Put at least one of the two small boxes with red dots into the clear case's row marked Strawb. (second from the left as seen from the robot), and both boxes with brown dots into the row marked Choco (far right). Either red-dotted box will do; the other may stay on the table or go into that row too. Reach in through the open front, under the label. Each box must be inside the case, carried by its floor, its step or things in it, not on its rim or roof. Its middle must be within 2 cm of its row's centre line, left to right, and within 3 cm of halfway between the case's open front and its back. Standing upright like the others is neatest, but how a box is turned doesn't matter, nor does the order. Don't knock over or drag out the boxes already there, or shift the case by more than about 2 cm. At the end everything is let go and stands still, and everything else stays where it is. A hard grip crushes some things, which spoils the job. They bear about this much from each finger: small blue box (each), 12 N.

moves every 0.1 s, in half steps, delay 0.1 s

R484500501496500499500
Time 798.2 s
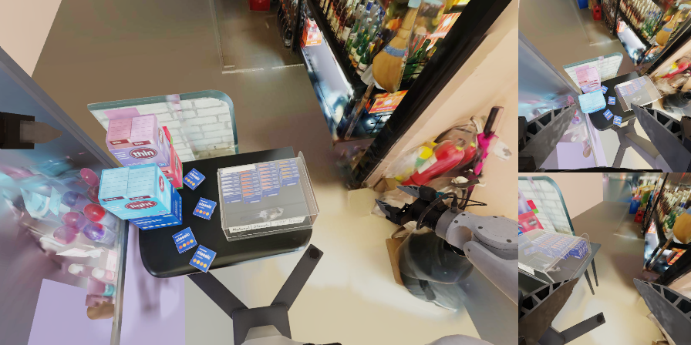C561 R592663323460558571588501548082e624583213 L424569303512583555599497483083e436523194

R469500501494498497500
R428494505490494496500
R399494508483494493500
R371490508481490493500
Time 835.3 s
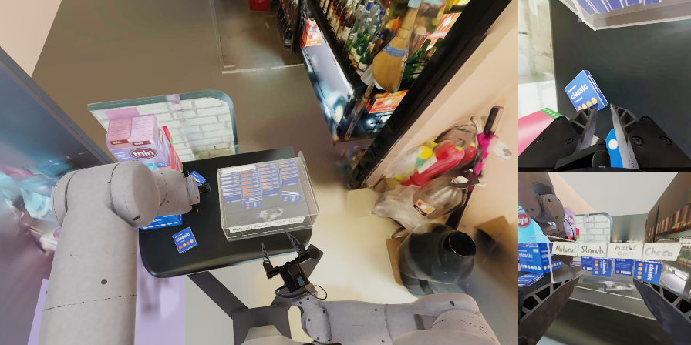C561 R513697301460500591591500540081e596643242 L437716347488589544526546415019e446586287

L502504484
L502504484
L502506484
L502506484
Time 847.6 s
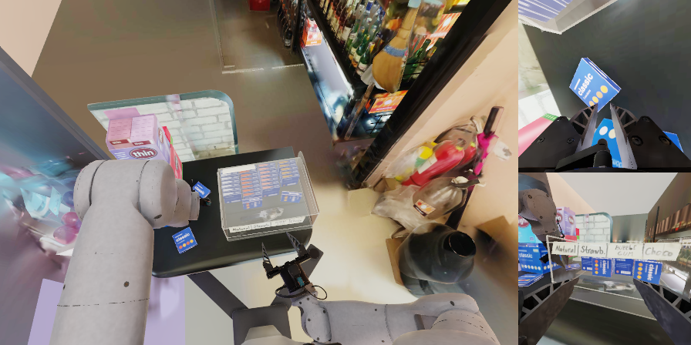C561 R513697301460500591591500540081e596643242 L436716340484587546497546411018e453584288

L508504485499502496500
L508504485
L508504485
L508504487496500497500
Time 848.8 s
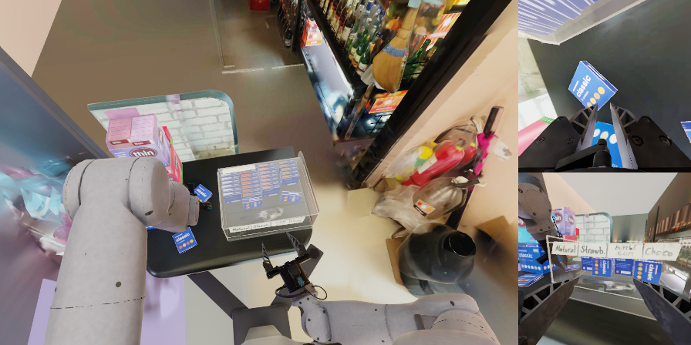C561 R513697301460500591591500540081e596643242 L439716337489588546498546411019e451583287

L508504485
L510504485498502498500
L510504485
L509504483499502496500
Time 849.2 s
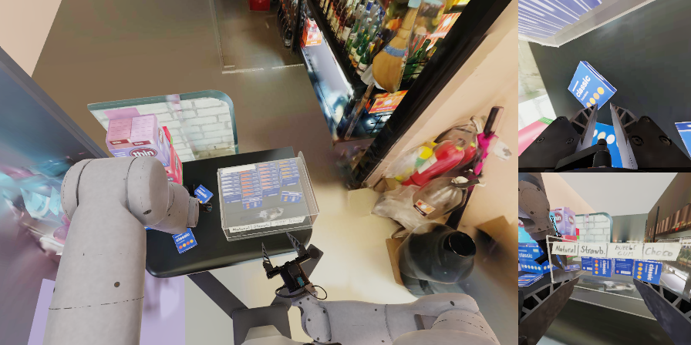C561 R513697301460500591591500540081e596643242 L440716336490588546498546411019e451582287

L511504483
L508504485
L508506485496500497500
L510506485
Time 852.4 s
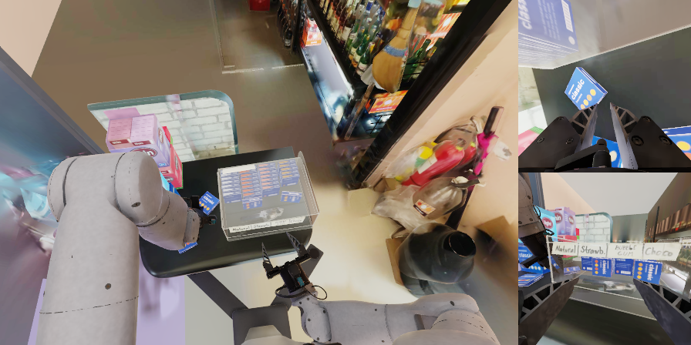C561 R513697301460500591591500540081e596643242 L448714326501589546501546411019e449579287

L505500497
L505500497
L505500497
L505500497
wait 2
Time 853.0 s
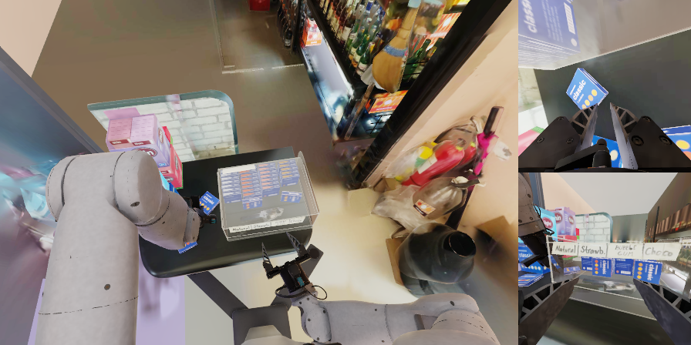C561 R513697301460500591591500540081e596643242 L449714325502589546501546411019e449577287

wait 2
L496486497496494497500
L492474497495488495500
L487466506487466490514
L486468510478450486514
L492474525476444484526
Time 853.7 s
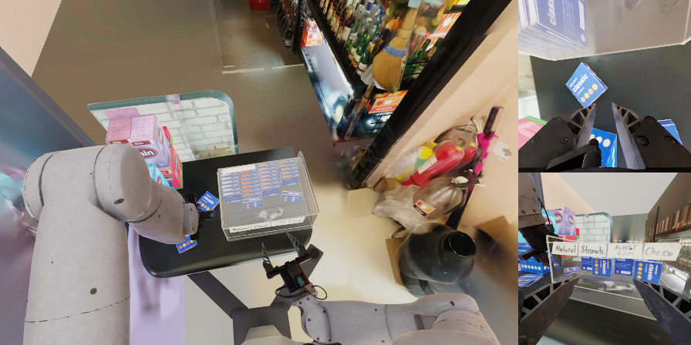C561 R513697301460500591591500540081e596643242 L447710323498594534524534409032e446573285

L497484532476440482519
L503490531476440482525
L506494529476440484517
L504498523478450486521
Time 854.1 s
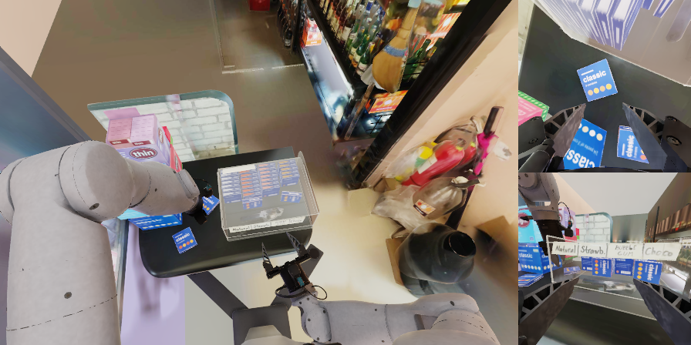C561 R513697301460500591591500540081e596643242 L448707328499599514564511424065e441573284

L505500521484460487514
L502500514489472492507
L500500510495482495500e508512503
L499502506498492498500e510504504
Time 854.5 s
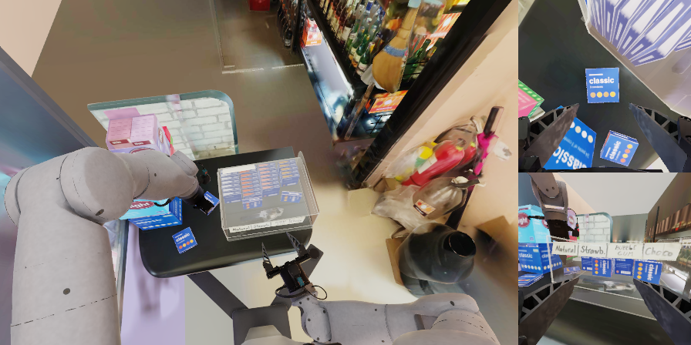C561 R513697301460500591591500540081e596643242 L450707330505600505580500440078e440577285

L494502501
L494502499
L496502499
L496502499
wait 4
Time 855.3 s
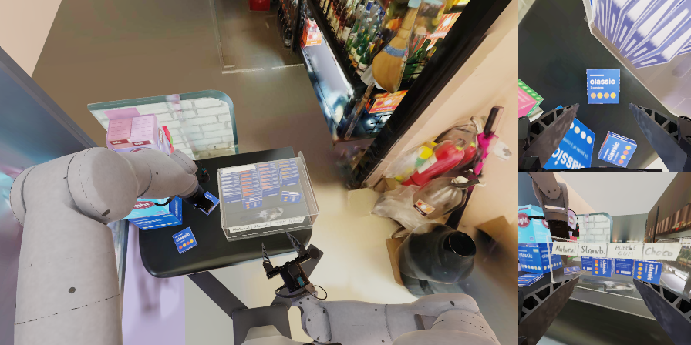C561 R513697301460500591591500540081e596643242 L449707330504600505580500440078e441578285

L498514502500500500505
L498528502500500500505
L500540498498500500495
L502542498498500500495
L502536500500500500495
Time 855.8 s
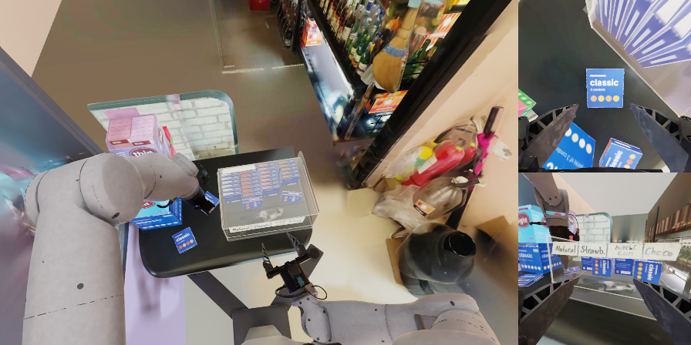C561 R513697301460500591591500540081e596643242 L448714331504600505580500440077e441583286

L504528501500500500495
L504514501500500500495e515512504
L504504501500502500495e514502502
L500500500500502500495
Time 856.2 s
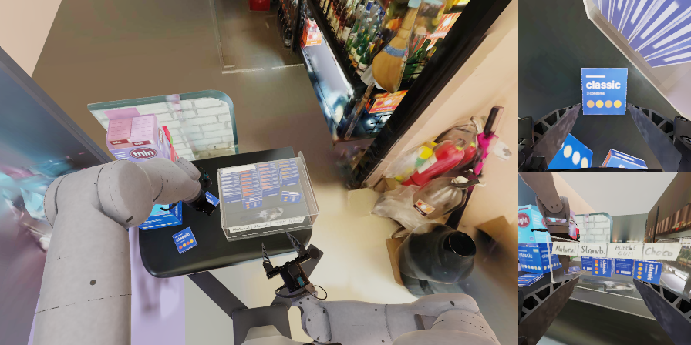C561 R513697301460500591591500540081e596643242 L449717331504600505580500440071e443587286

L500498502500500500495
L500498502500500500495
L500498502500500500495
L500498500500500500495
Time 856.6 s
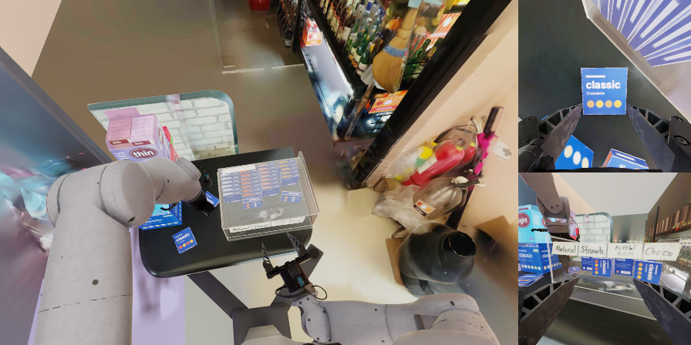C561 R513697301460500591591500540081e596643242 L449717331504600505580500440064e443587286

L500498500500500500495
L500500500500500500495
L500500498500500500495
L500500498500500500508
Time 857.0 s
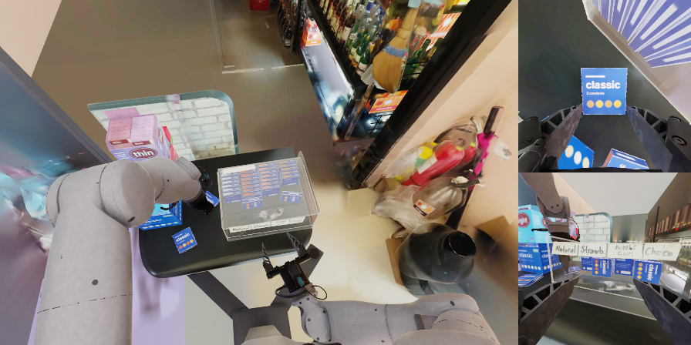C561 R513697301460500591591500540081e596643242 L449717331504600505580500440063e443586286

hold
hold
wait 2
L501488494
L500474490
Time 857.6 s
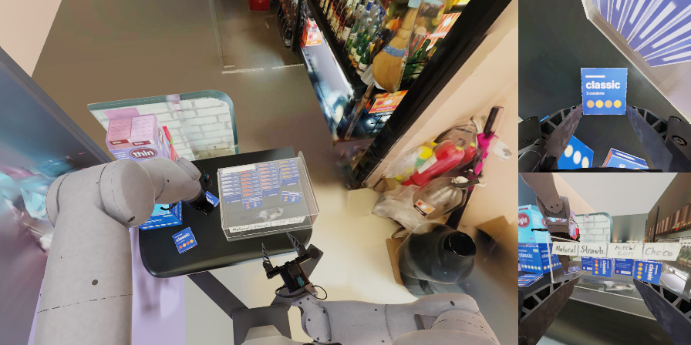C561 R513697301460500591591500540081e596643242 L449716330504600505580500440063e443584286

L504474462
L508482434498500502500
L513490405494502501500
L515490403496502501500
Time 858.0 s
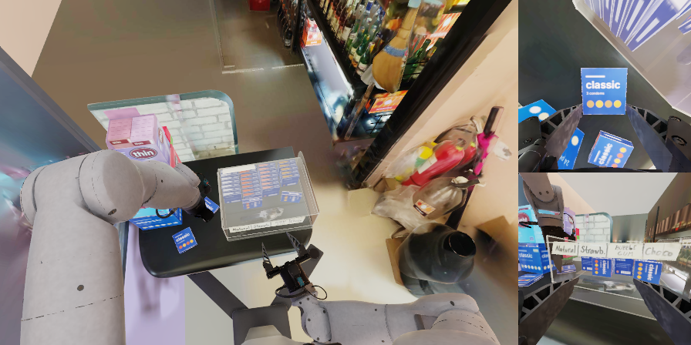C561 R513697301460500591591500540081e596643242 L450712319503600504579501439063e442577285

L516494397494496501500e509464495
L516496397494492501500e511472496
L517502404495482503500
L523508408496468501500
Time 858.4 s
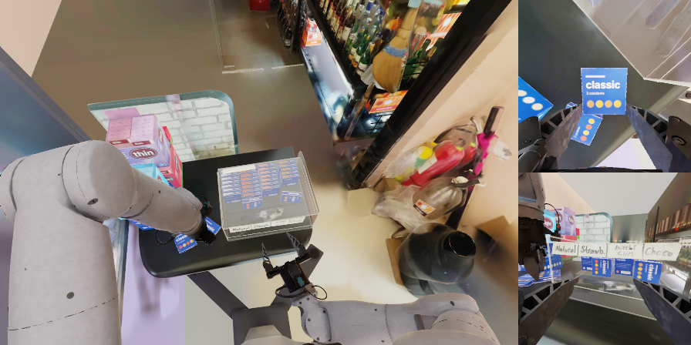C561 R513697301460500591591500540081e596643242 L453712299501600502584501446063e442571284

L526508423496470499500
L522508439496476499500
L516506460498484500500
L512506474498490500500
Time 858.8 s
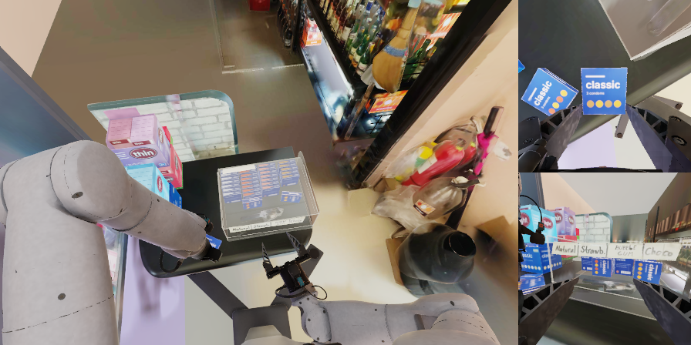C561 R513697301460500591591500540081e596643242 L457713287500600501593500463063e440572284

L508504487e510502504
L505502493e512500502
hold
hold
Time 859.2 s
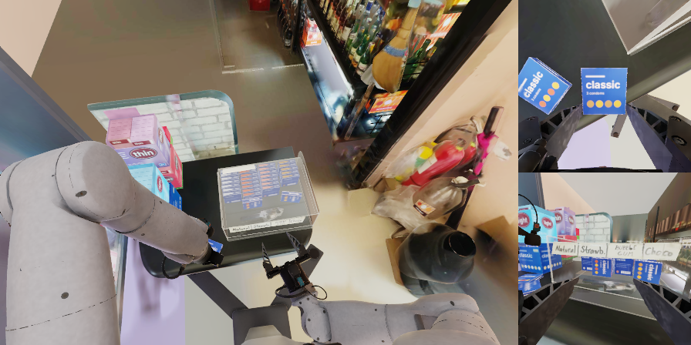C561 R513697301460500591591500540081e596643242 L457714286500600500594500465063e441573284

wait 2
L500506500
L500514500
L500516500
L500516500
L500510502500500500514
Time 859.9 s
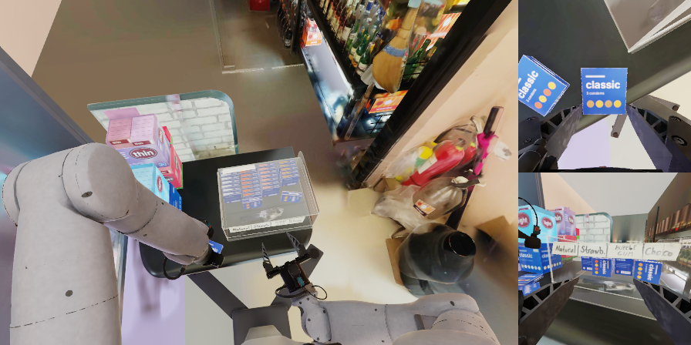C561 R513697301460500591591500540081e596643242 L458716286500600500594500465063e441574285

L500504502500500500510
L500502502500500500505
hold
hold
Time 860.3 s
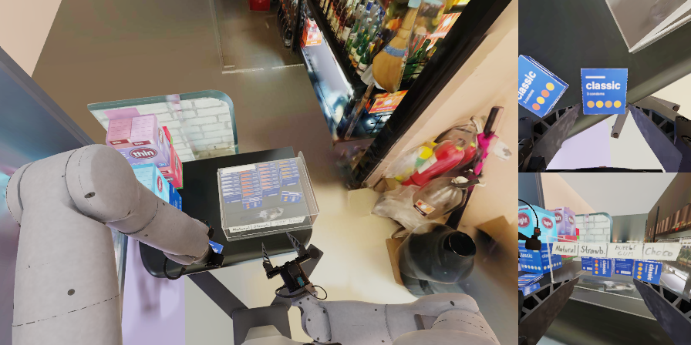C561 R513697301460500591591500540081e596643242 L458717286500600500594500465073e441574285

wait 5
L500482500
L500464500
R492500497497494493500 L494428501
R483500493494490489500 L488404500
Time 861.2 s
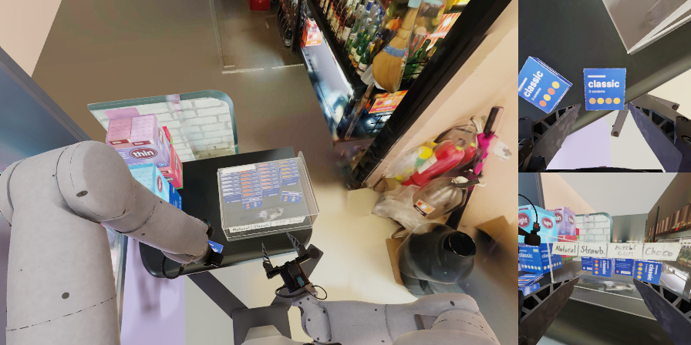C561 R512697300458502591591498542081e597642243 L457710285500600499593500464073e440567282

R466498486488482476500 L471386506502500500505
R451498480482472463500 L456378509504500503505
R441492478479468456500 L445376514
R439490478477466454500 L443378515504498503500
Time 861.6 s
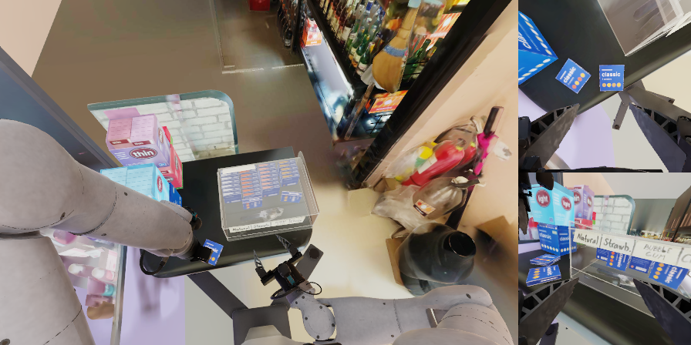C561 R503699296447527580579482558081e600638247 L449686286499600499593501463077e437547270

R431488475475468456500 L442380519505498505500e499404407
R429488477473472453500 L442380519505498505500e505416402
R449484488486484475500 L464426512503498505506
R473476504 L488474510504498501506
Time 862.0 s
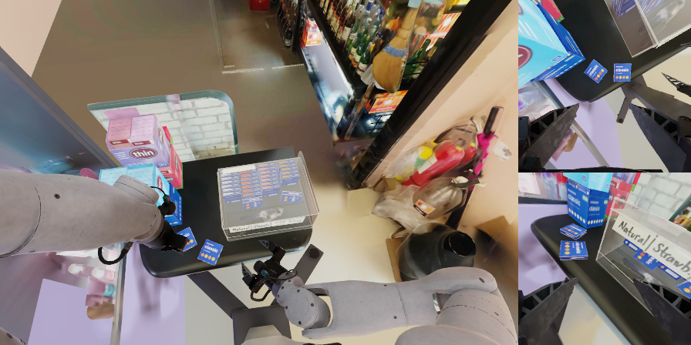C561 R491698291445555563560474576081e601635253 L439666289496600501593504465080e436532256

hold
hold
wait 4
R494500497493498495500 L494488499500506502500
R489502492485494490500 L490476498500512502500
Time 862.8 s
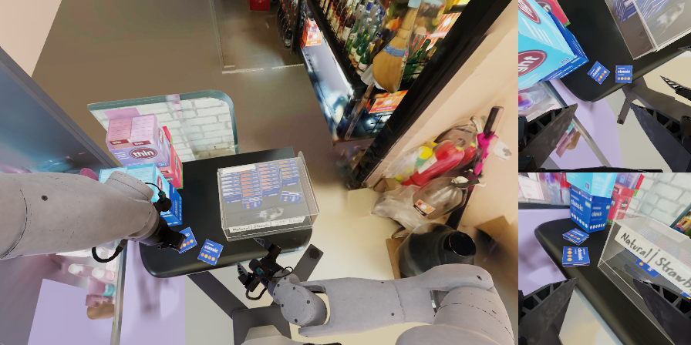C561 R491699290446558561559474577081e599636256 L439665288496600501593504463082e436529252

R469496489473488481500 L477446503502526502500
R458496485460484471500 L465422503500538502500
R428484485461484467500 L458400510501542504500
R410486480462484462500 L453388513503546505500
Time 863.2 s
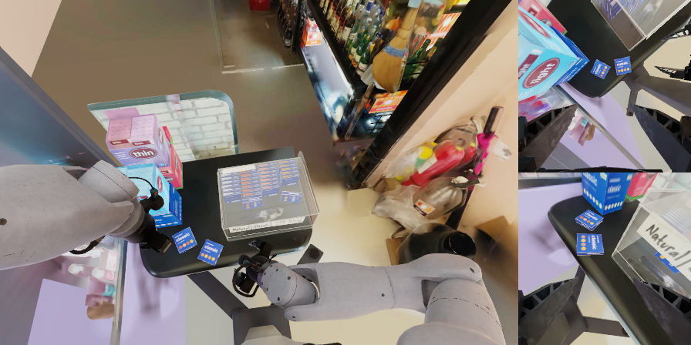C561 R485701286458583537546484587081e589638263 L433651287495600500580504440082e435524241

R385486474468488459500e314522590 L455392515503546505500
R368486475476492458500e283464620 L457400514503542505500
R381496508477490454500e280404635 L466420511504532503500
R384496544475490454500e274348626 L472434512504526503500
